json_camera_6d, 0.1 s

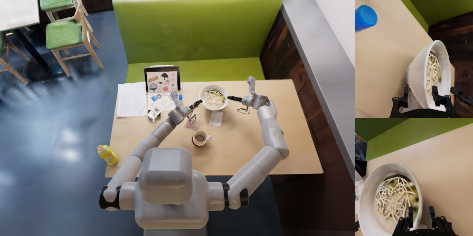R 356 -129 1329, -38 -19 90, 88 20 42, 29. L 139 -92 1325, 57 -34 75, 51 -57 -65, 43. Camera 1238, 0 -46 -89
{"right": {"position": [0.356, -0.129, 1.329], "rotation": [0.264, -0.960, -0.090, 0.885, 0.203, 0.420], "gripper": 0.029}, "left": {"position": [0.139, -0.092, 1.325], "rotation": [-0.649, -0.746, 0.150, 0.507, -0.571, -0.645], "gripper": 0.043}}

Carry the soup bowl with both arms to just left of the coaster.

{"right": {"position": [0.344, -0.132, 1.351], "rotation": [0.260, -0.961, -0.089, 0.886, 0.201, 0.419], "gripper": 0.030}, "left": {"position": [0.154, -0.098, 1.341], "rotation": [-0.643, -0.751, 0.150, 0.512, -0.567, -0.645], "gripper": 0.043}}
